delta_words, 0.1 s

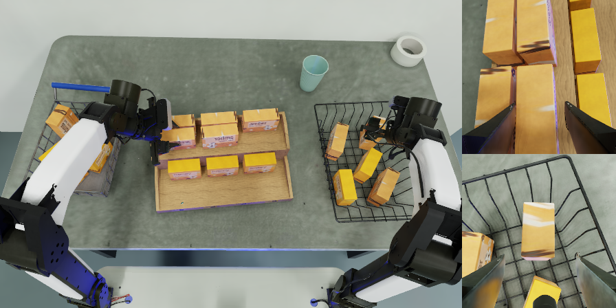R 446 751 429, 14 83 54, 97 0 -25, 61. L -123 724 396, 58 78 24, 11 21 -97, 45. Camera 883, 3 90 43, 100 -3 0

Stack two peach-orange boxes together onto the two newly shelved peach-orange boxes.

R right 0 open 1 L left 23 up 18 near 1 ccw 6 tipright 2 open 1
